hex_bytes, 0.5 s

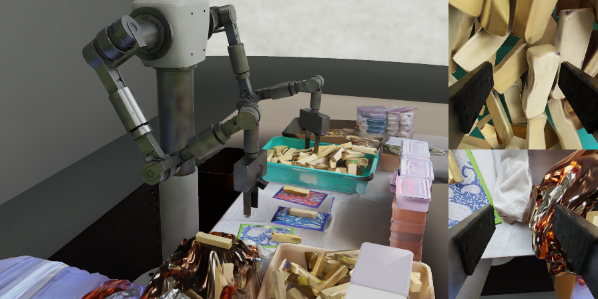R 85 720 1432, 1 100 -1, -43 0 -90, 49. L 407 794 2187, -3 100 -2, 48 -1 -88, 57. Base. Camera 910, 0 34 94, 100 0 0

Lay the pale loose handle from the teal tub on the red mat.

4FCDD49A67FA7C68007858008008008008008006338028007FB
